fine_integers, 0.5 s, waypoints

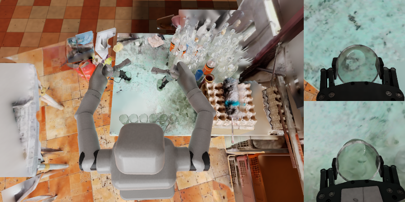R 566 -114 100, 12 32 -94, 94 -34 0, 63. L 632 156 98, 35 -42 -84, -76 -65 0, 63. Camera -19 -21 1282, 35 -1 -94, 0 -100 2
56631,-11434,10005,-23825,-16765,-4232,6271,63166,15572,9824,25438,-11723,7534,6307

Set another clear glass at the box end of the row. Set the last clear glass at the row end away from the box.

53192,-14622,13492,-23572,-17088,-4217,5236,57748,16810,13380,24760,-12704,7365,5236
